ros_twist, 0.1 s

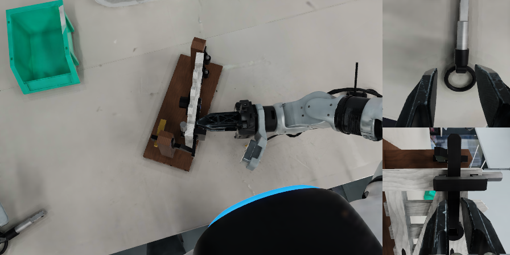R 252 -25 101, 24 97 -1, 0 1 100, 12. L 184 393 53, 8 -18 -98, -96 -28 -3, 34. Camera 91 48 675, 27 -8 -96, -30 -95 0

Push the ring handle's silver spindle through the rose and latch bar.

right_twist: {linear: {x: 0.000, y: 0.000, z: 0.000}, angular: {x: 0.00, y: 0.00, z: 0.00}}
right_gripper: {position: 0.000}
left_twist: {linear: {x: -0.007, y: 0.005, z: -0.004}, angular: {x: 0.00, y: 0.00, z: 0.00}}
left_gripper: {position: 0.034}
